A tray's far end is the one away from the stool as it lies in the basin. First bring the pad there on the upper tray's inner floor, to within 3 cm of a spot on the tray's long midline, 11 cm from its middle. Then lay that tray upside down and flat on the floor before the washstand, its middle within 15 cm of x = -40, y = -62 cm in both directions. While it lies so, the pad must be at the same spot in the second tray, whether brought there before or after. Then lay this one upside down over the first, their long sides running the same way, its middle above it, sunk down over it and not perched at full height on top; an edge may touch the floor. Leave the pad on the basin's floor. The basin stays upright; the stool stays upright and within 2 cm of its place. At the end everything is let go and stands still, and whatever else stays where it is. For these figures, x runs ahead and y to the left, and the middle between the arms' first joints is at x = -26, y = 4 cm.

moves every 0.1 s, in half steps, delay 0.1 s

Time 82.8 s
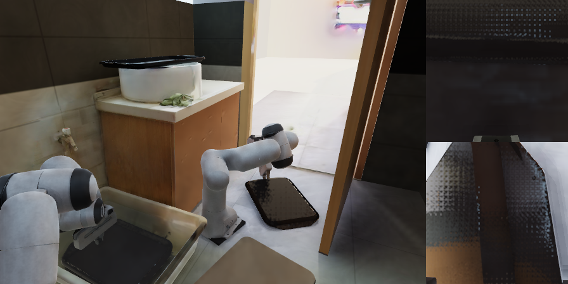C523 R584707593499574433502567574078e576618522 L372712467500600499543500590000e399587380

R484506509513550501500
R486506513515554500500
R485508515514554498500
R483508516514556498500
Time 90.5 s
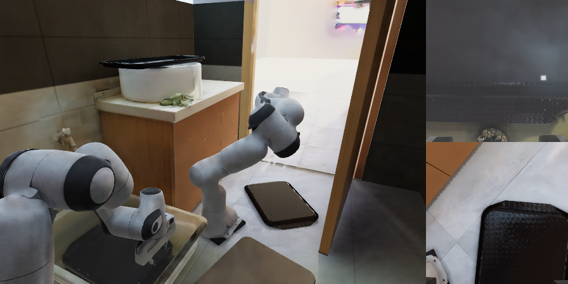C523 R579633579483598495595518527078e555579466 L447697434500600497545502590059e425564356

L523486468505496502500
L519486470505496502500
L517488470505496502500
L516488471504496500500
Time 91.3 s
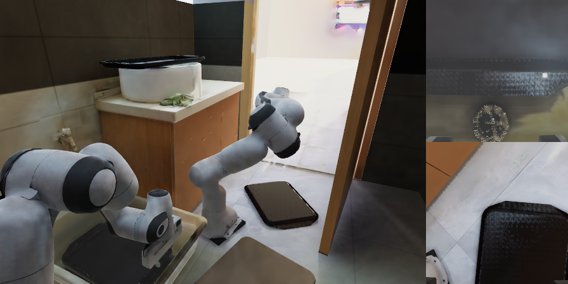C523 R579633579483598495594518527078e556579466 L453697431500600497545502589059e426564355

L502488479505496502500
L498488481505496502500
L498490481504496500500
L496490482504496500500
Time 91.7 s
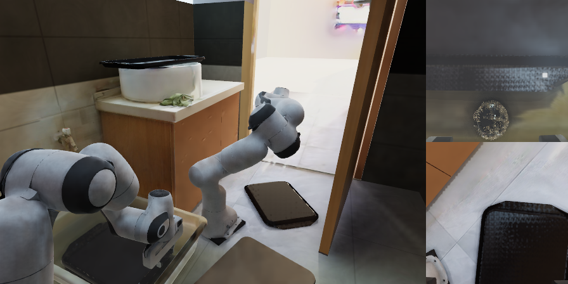C523 R579634579483598495594518527078e556579466 L454697430500600497544502590059e426563354

L497490484504496500500
L496490486
L495494494
L496496500
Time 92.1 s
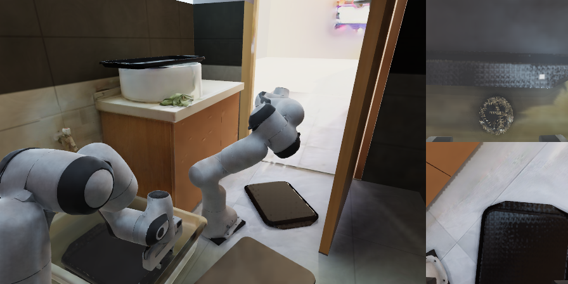C523 R579634579483598495594518527078e556579466 L454695428500600499543501590059e426562352

L497500503
L498504505
L500506504
L502506504
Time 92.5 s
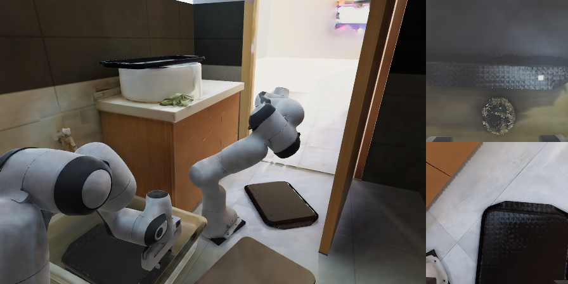C523 R579634579483598495595518527078e556579466 L453695428500600499543500590059e426562352

L502506504
L502506504
L502506504
L502506504
L502506504
L505534502
L507562501
L507572501
L507578501
L506572504
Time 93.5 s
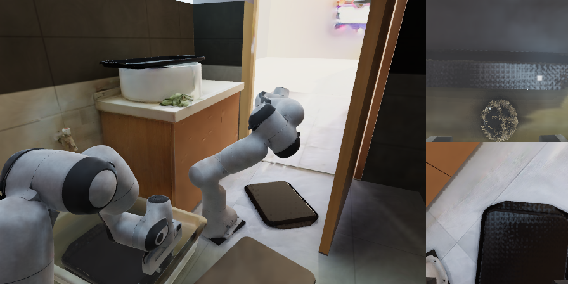C523 R579634579483598495595518527078e556579466 L453702427500600500543500590059e428565355

L506560508
L505548511
L504540514
L504530514
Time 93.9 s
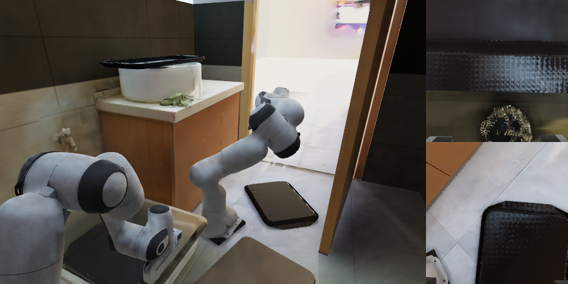C523 R579634579483598495595518527078e556579466 L454711426500600499544501590059e430569361

L504526514
L504524514
L504524514
L503524512
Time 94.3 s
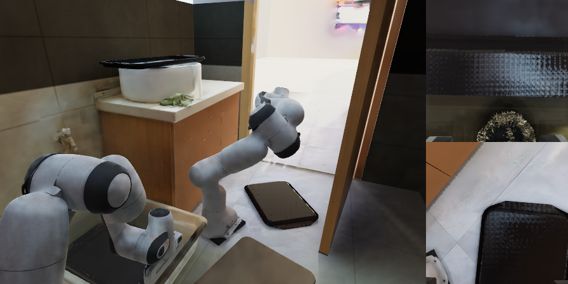C523 R578633579483598495595518527078e556579466 L454713426500600499544501590059e430571363

L503524512
L503518512
L503514512
L504510514
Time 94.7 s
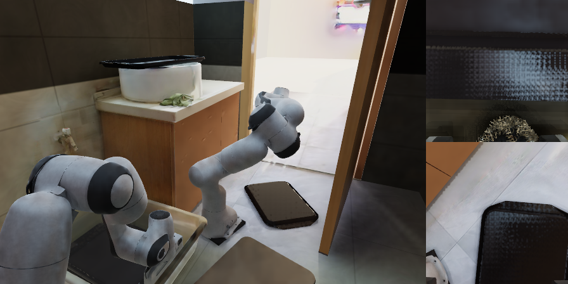C523 R578633579483598495595518527078e556579466 L454715426500600499544501590059e431572365

L504506514
L503506512
L503506512
L502506510
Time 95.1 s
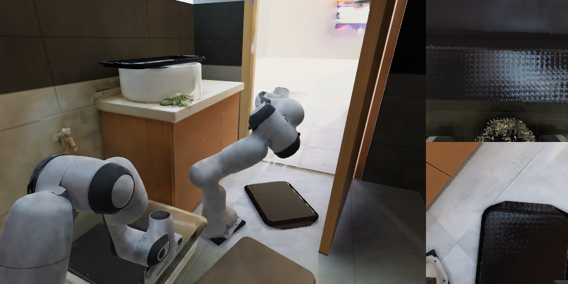C523 R578633579483598495595518527078e556579466 L454715427500600499543500590059e431572365

L501506506
L500504504
hold
hold
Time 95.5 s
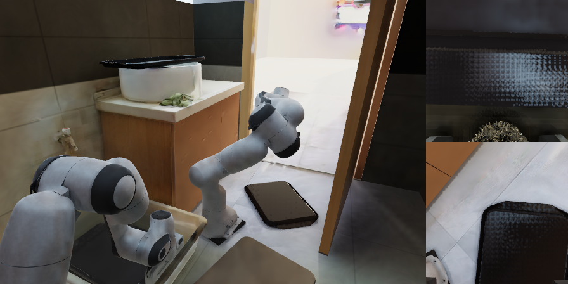C523 R579633579483598495595518527078e556579466 L454716428500600499543501590059e431573366

hold
L499496498
L499496498
L499496498
L499496498
L499496498
L499496498
L499496498500500500494
L499496498500500500494
L499496498500500500489
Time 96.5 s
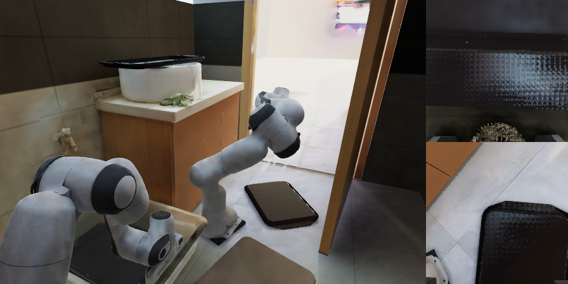C523 R579633579483598495595518527078e555579466 L454716428500600499543500590048e431573366

L499496498500500500489
L499496498500500500494
L499496498500500500489
L499496498500500500489
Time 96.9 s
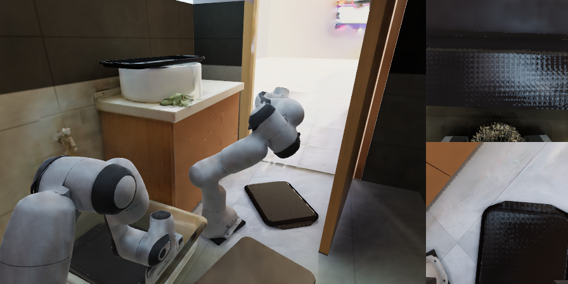C523 R579633579483598495595518527078e555579466 L454716428500600499543500590032e431573366

L499496498500500500489
L499496498500500500489
L499496498500500500494
L499496498500500500494
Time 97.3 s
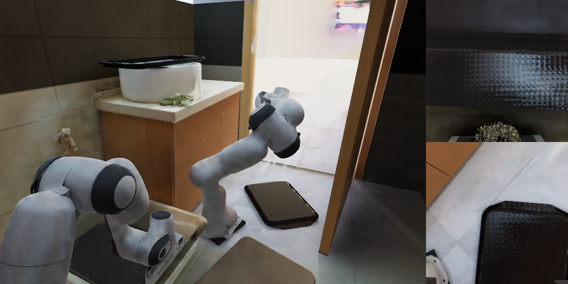C523 R579634579483598495595518527078e555579466 L454716428500600499543500590030e431573366

L498498496500500500494
L498498496500500500504
L500498496
L500498496
L500500496
L500500496
L500500496
hold
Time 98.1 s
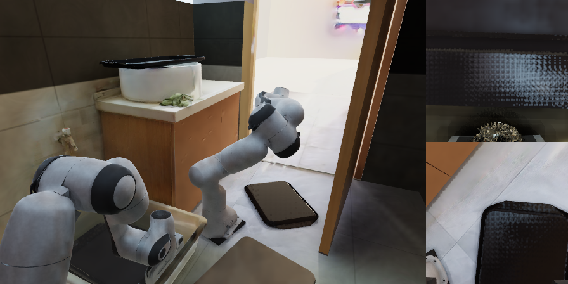C523 R579634579483598495595518527078e555579466 L454716428500600499543500590030e431573366

hold
hold
L498468501
L496434502
L471430513
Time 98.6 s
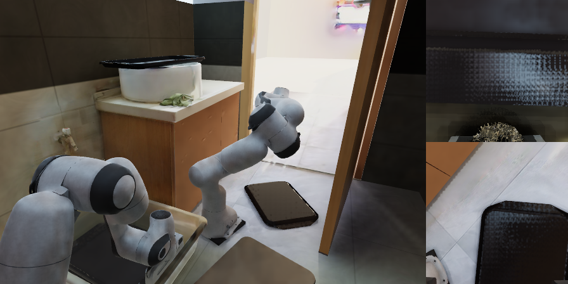C523 R579634579483598495595518527078e555579466 L454714428500600499543501590030e430572364

L445434524
L430454529
L414480534
L410500538
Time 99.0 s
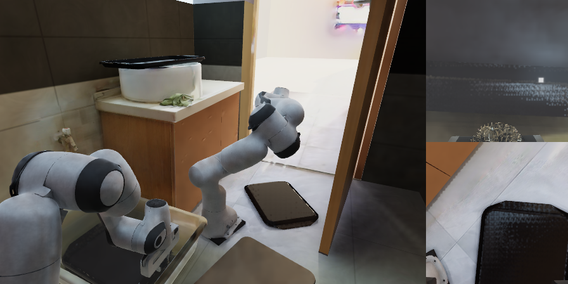C523 R579634579483598495595518527078e555579466 L447704432499600500541500591030e426567360

L412510539
L413514545499506498500
L414516552499506498500
L418518556499506498500
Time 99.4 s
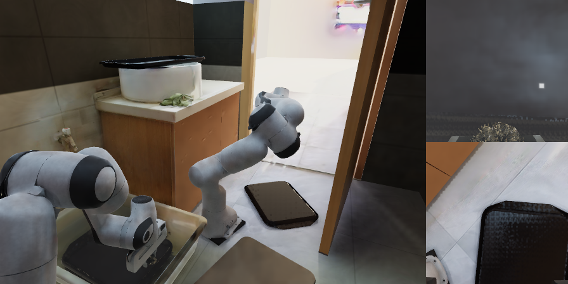C523 R579634579483598495595518527078e555579466 L433704435499600500541500591029e422567360

L418522561
L415526564
L419532564
L416534566
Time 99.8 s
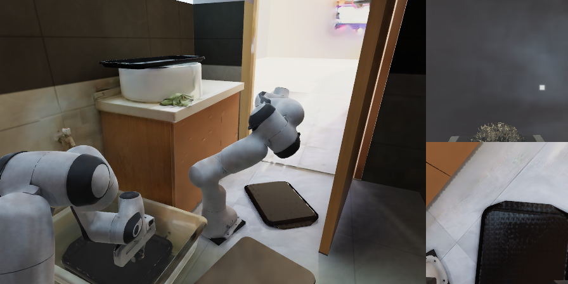C523 R579634579483598495595518527078e555579466 L421703441498600501542500591029e417568362

L414536567
L417536565498504496500
L416536566498504496500
L414536567498504495500
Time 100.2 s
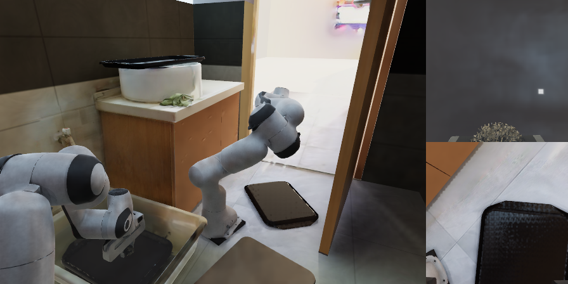C523 R579634579483598495595518527078e555579466 L408704446498600500542501591029e413570365

L416536566498504495500
L414538567498504495500
L415538569499504494500
L418538567499502494500
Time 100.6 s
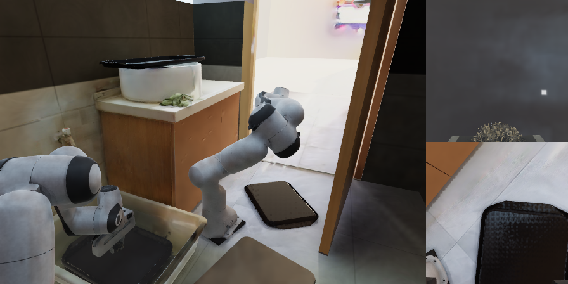C523 R579634579483598495595518527078e555579466 L395704453497600500542501591029e408574369

L416538568499502494500
L416540566499502494500
L419538564499504494500
L441538555501504493500
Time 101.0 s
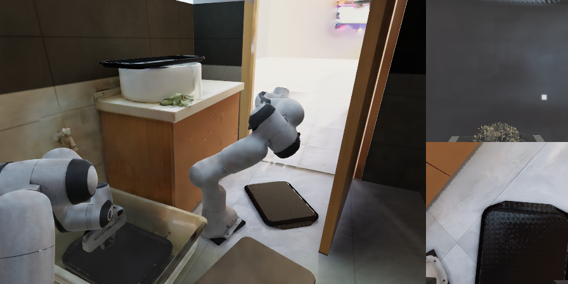C523 R579634579483598495595518527078e555579466 L383705459497600499542502591029e404577372

L449540549501504493500
L459542545500504491500
L461542541500502491500
L465542540500502491500
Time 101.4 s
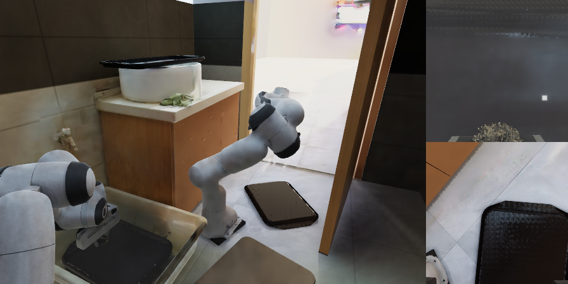C523 R579634579483598495595518527078e555579466 L376706462496600499542502591029e401581375

L469540538500502491500
L477538532500504491500
L484540529500504491500
L492544526502502490500
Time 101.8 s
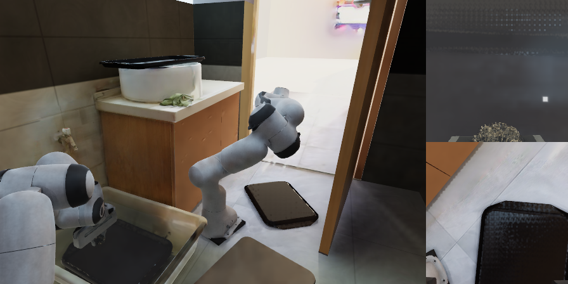C523 R579634579483598495595518527078e555579466 L373707464496600499542503591029e399583376

L493548523502502490500
L495552522502502490500
L495548522503502492500
L495542522503502492525
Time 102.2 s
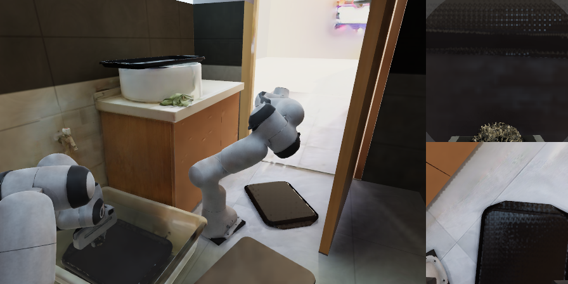C523 R579634579483598495595518527078e555579466 L373710464496600498542504591029e399585377

L495536524505502491525
L495532524505502491517
L495532524505502491500
L495532522505502491500
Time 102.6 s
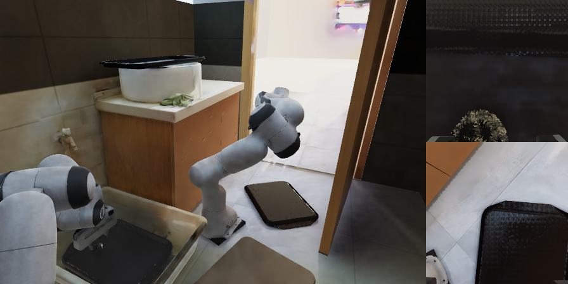C523 R579634579483598495595518527078e555579466 L372711465497600498542503591050e399586378

L496532519504502494500
L496526515502502495500
L500518509
L502512505
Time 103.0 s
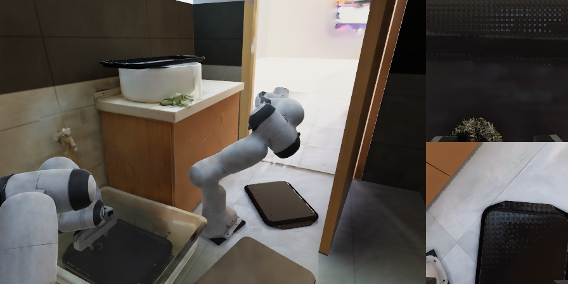C523 R579634579483598495595518527078e555579466 L371713467499600499543501590051e398588380

L504510500
L506510499
L507508497
L507508497
L507508497
L507508497
L507508497
L508508499
L507508497
L507508497
L507508497
L508508499
L508508499
L505496498500500500507
L504484498500500500507
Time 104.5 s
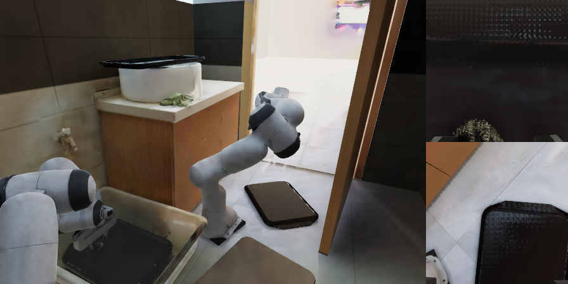C523 R579634579483598495595518527078e555579466 L371713468500600499543501590054e397589380

L500480491500500500517
L495476485500500500513
L495484478500500500508
L495488474
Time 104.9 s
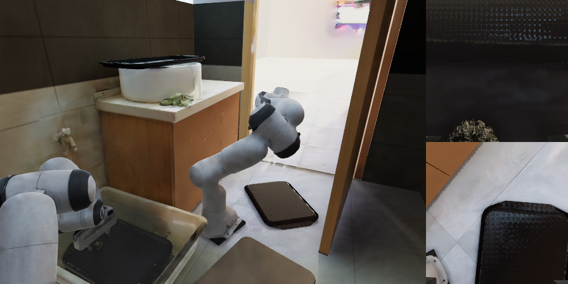C523 R579634579483598495595518527078e555579466 L371713468500600500543500590071e397589380

L498488475
L501494478
L503498481
L503498483
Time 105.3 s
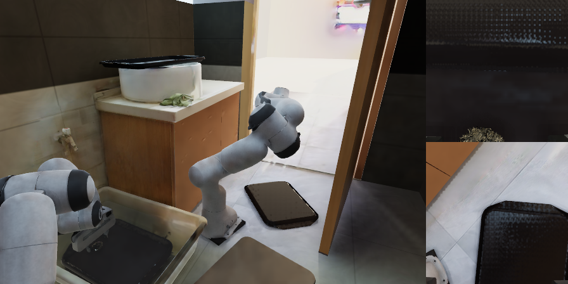C523 R579634579483598495595518527078e555579466 L370715467500600500543501590071e397589380

L503498483
L504498485
L504494485
L504494485
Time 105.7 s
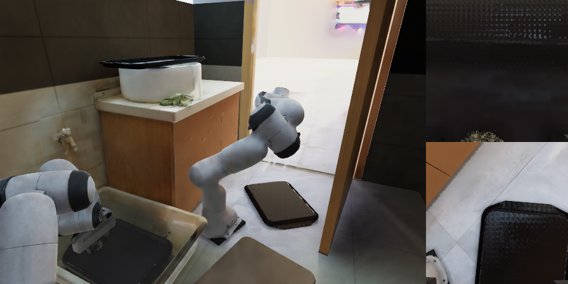C523 R579634579483598495595518527078e555579466 L370716467500600500543500590071e397590381

L504494485
L504494485
L504494485
L504494485
L504494485
L504492485
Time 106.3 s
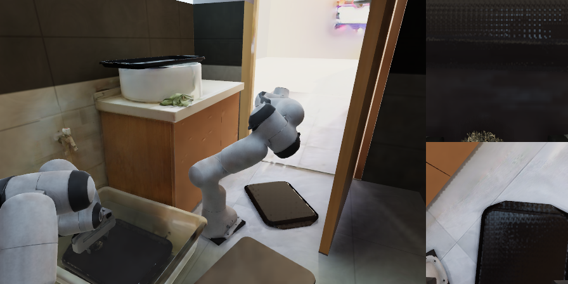C523 R579634579483598495595518527078e555579466 L370716467500600500543500590071e397590381

L504492485
L504492485
L504494485
L504494485
L504492485
R504498498500502500500e498498501 L504492485
R519494494496510502500e496494506 L504492485
R541484484492520506500e493488514 L504492485
R567470474487534510500e491478524 L504492485
R595452462481544517500e487468539 L504492485
R610428453477554523500e478456554 L504492485
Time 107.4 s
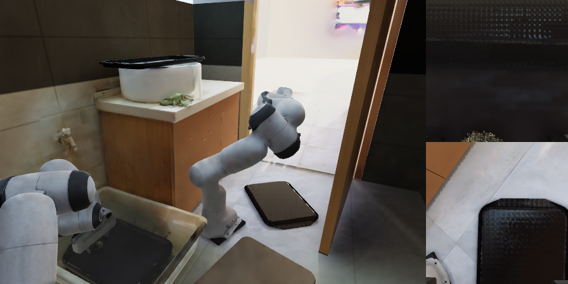C523 R585633576480598495597521515078e555579467 L370716467500600500543500590071e397590381

R618400445476562524500e469444568 L504492485
R619370443477568521500e463434580 L504492485
R612340441478570521500e457430589 L504492485
R596310440483568516500e451428596 L504492485
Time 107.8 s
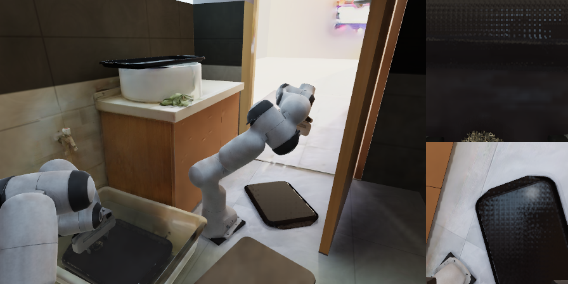C523 R603621565466594496592533480078e553575471 L370716467500600500543500590071e397590381

R578282439490566511500e445430599 L504492485
R554258439494562505500e442434596 L504492485
R523242439500558500500e440438590 L504492485
R503302462501538497500e453454571 L504492485
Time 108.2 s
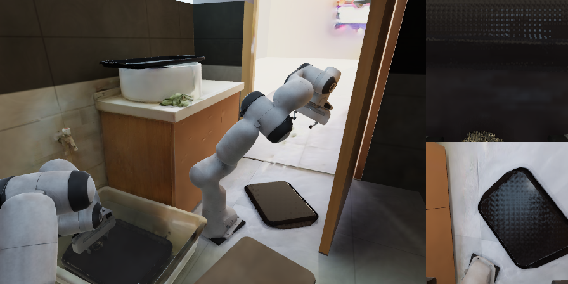C523 R616590553461592506577536447078e547567481 L370716467500600500543500590071e397590381

R478298466506532493500e452460565 L504492485
R455298468509530491500e454466560 L504492485
R434282466513528490500e454468558 L504492485
R416278463514524487500e453470556 L504492485
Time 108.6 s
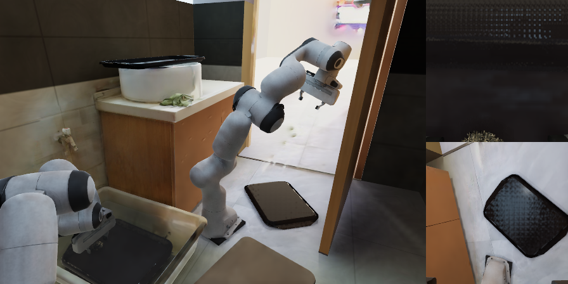C523 R613564546466593515568536436078e540562488 L370716467500600500543500590071e397590381

R403290469514518483500e454474553 L504492485
R396320478512512482500e459478545 L504492485
R405356488511506484500e465482535 L504492485
R422400497509502490500e476488526 L504492485
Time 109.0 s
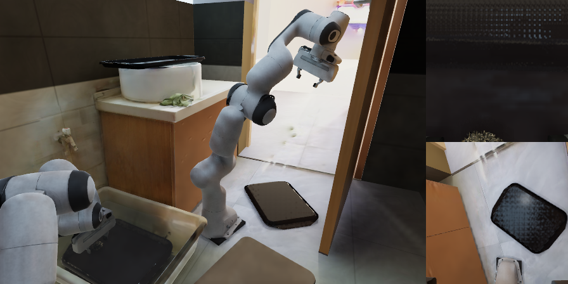C523 R603542541475594521564533431078e536559492 L370716467500600500543500590071e397590381

R444438503506498495500e487494519 L504492485
R460462509505496498500 L504492485
R467474510504494500500 L504492485
R467476510505494502500 L504492485
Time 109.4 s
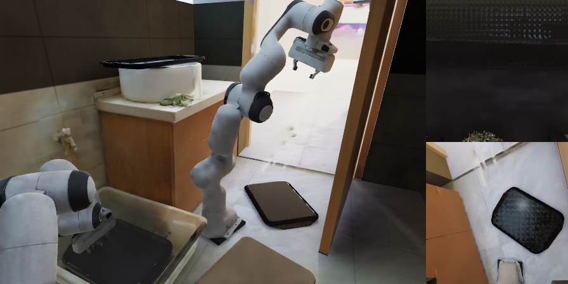C523 R600538540478595523564532430078e534558494 L370716467500600500543500590071e397590381

R466476513505492502500 L504492485
R466476513505492502500 L504492485
R472478510504494500500 L504492485
R479482507 L504492485
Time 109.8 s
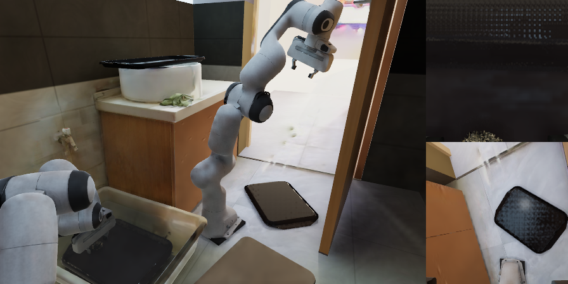C523 R598536541476594524565534432078e534558494 L370716467500600500543500590071e397590381

R487488501 L504492485
R495496498 L504492485
L504492485
R504504498 L504492485
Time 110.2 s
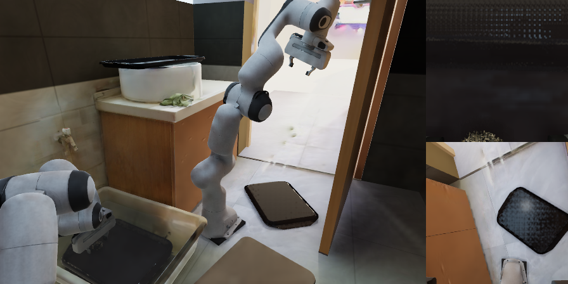C523 R596534542477594524566534433078e533558495 L370716467500600500543500590071e397590381

R504504498 L504492485
R504504500 L504492485
R503504501 L504492485
R503504501 L504492485
R503504501 L504492485
R503504501 L504492485
R503504501 L504492485
R503504501 L506492489497500499494
R503504501 L508492494497500499494
L508492492497500499489
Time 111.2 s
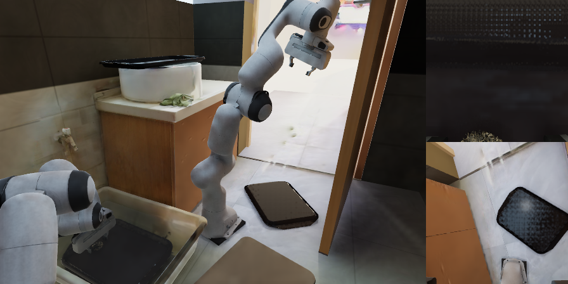C523 R596534542476594524565534432078e533558495 L370716467500600500543500590060e397590381

L506492493497500499489
L505494491497500499494
L505488491497500499489
L505488491497500499489
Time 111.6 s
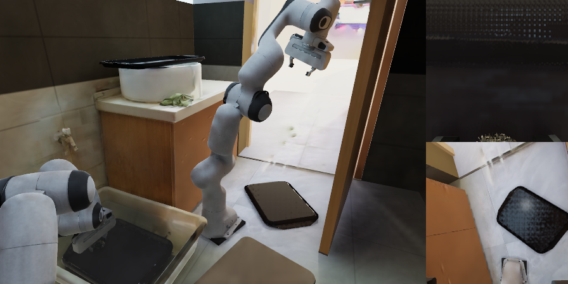C523 R596535542476594524566534433078e533558495 L370716467500600500543500590037e397590380

L503482488497500499489
L507482490498500501489
L504482489498500501489e505492496
L504482489498500501489e505492496
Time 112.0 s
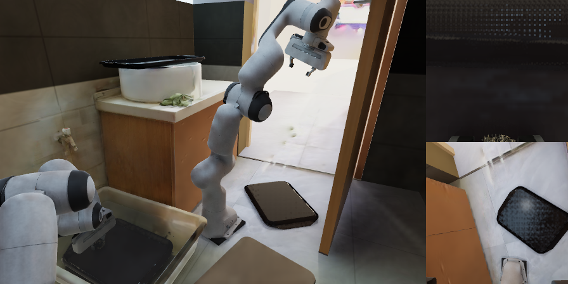C523 R596535542476594524566534433078e533558495 L370716466500600500543500590029e397590380

L505482491498500501494e505492496
L505482491498500501494e505492496
L505482491498500501494
L505482491498500501504
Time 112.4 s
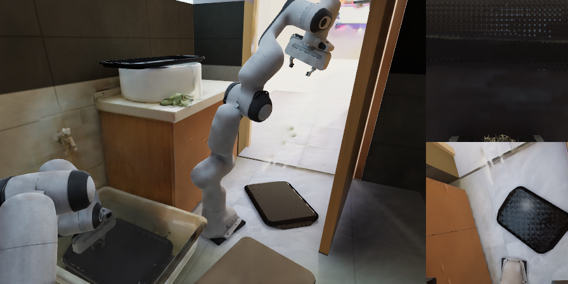C523 R596535542476594524566534433078e533558495 L370716466500600500543500590029e397589380

L505482491
L505482491
L503484492e503496497
L499490494e502500499
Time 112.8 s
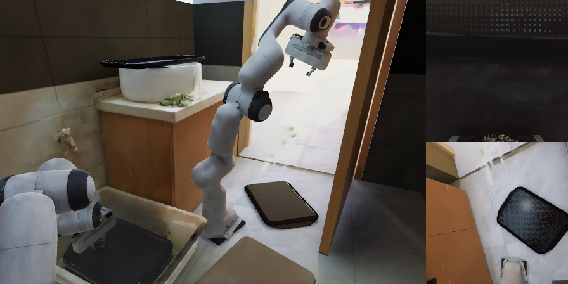C523 R596535542476594524566534433078e533558495 L371714466500600500544500590029e397588380

L498496495e499504503
L497500497
L496504500e499512507
L496504502e498514510
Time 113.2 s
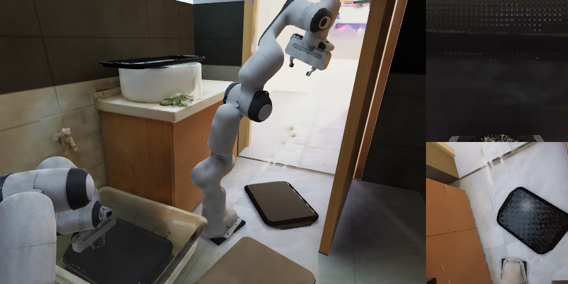C523 R596534542476594524566534433078e533558495 L371713465500600500543500590029e397587379

L495504502e498514510
L497504503e498514510
L497504503e498514510
L500504504e500514509
L500504504e500514509
L500504504e498514510
R493488475502510504488 L500504504
R485474447507520506488 L497504503
R480464430509528509500 L497504503
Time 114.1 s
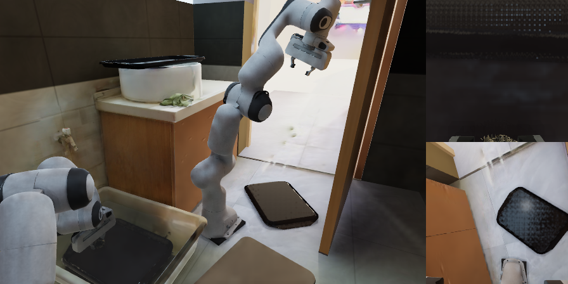C523 R597534540476594526564535432059e533558493 L371713465500600500543500590029e397587379

R468454418511534510507 L497504503
R459452418509536511500 L497504503
R454452422509534511500 L497504503
R453452424509536509500 L497504503
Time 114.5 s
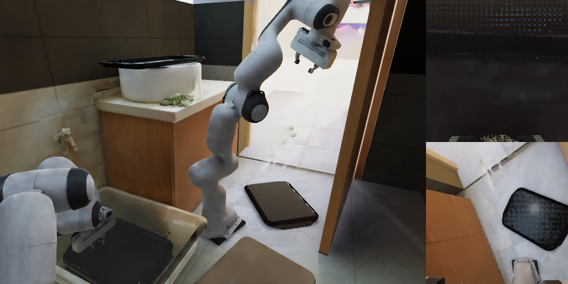C523 R595528526477590537551544426066e530557489 L371713465500600499543500590029e397587379

R455454424509536509500 L497502503
R457456427509536509500 L497502503
R456456425509536509500 L497502503
R454456426508536508500
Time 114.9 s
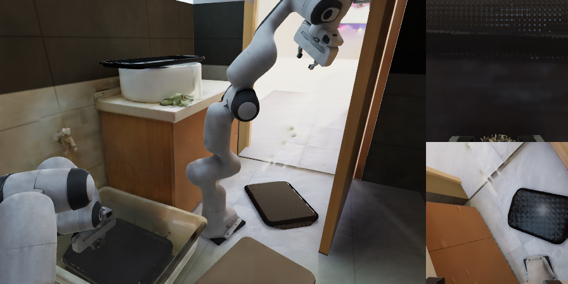C523 R591522514480586547536551422066e525556486 L371713465500600499543501590029e397587379

R453456429510534507500
R451454430509536505500
R451456430509536505500
R452458432509536505500
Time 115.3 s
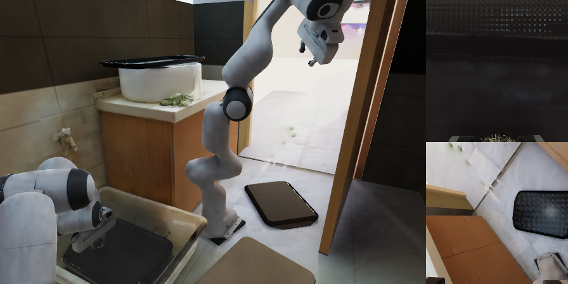C523 R587517501487582556521558421066e522555482 L371714465500600499543501590029e397588379

R450460432509536505500
R448460431509536505500
R447462434508536503500
R445464435506536504500 L502478499
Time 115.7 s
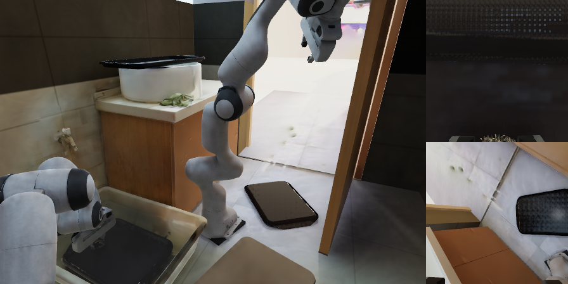C523 R582512488496577564506564423066e519555479 L371714465500600499543501590029e397588379

R443466436505536502500 L505458498
R443468440505534502500 L507442497
R441472441505536502500 L526440484
R438474440503536503500 L543444474
